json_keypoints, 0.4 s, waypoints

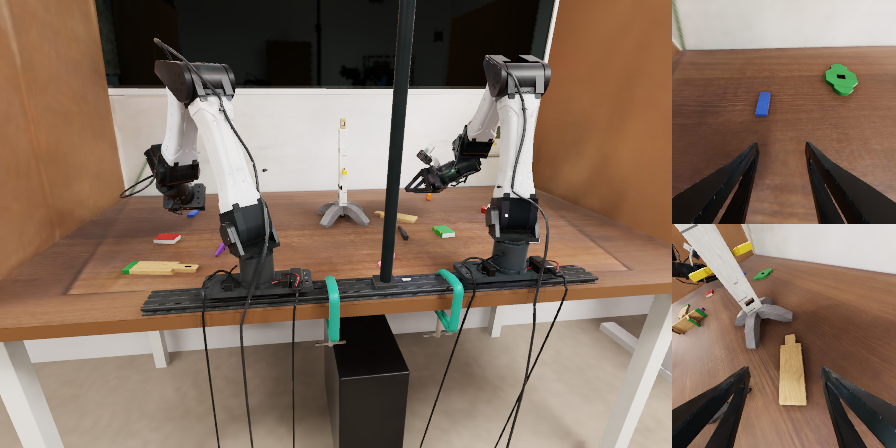R 402 -178 97, 40 78 -49, 78 -57 -27, 73. L 418 464 66, 84 -2 -55, -3 -100 0, 49. Camera -597 174 378, 93 -11 -36, -12 -99 0
{"right": {"points": [354.7, -271.5, 155.4, 366.5, -151.9, 109.5, 438.4, -204.6, 84.2]}, "left": {"points": [318.0, 466.3, 131.7, 417.4, 429.2, 65.9, 419.1, 497.9, 65.7]}}

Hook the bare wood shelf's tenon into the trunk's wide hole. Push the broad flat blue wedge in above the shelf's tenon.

{"right": {"points": [325.3, -273.2, 127.8, 344.6, -158.9, 71.9, 418.7, -213.7, 62.5]}, "left": {"points": [356.6, 507.0, 112.0, 455.8, 465.5, 48.4, 459.4, 534.6, 46.6]}}
